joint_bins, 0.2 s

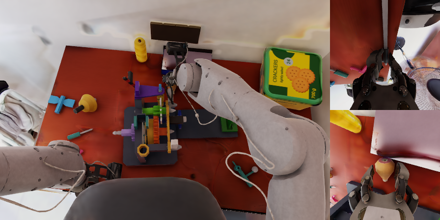R joints 30 -87 -61 -65 81 12 21, 614 -51 31, 45 28 -85, 12 -96 -25, 61. L joints -65 -80 82 -133 0 -19 -10, 237 223 17, -10 -1 -100, -99 3 10, 13. Camera 167 -24 852, 37 0 -93, 0 -100 0

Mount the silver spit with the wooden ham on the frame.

127 128 128 128 128 128 128 41 128 128 128 128 128 128 128 0
